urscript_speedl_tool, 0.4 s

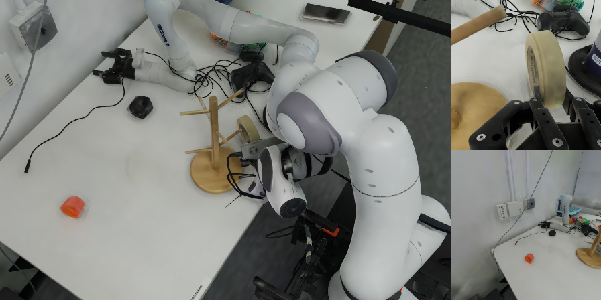R 93 1202 781, -21 48 85, 97 -3 25, 31. Camera 1261, 0 84 54, 100 0 0

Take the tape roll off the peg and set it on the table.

speedl(in_tool([-0.002, 0.000, 0.000, 0.00, -0.01, 0.01]), a=5)
rq_move(255)
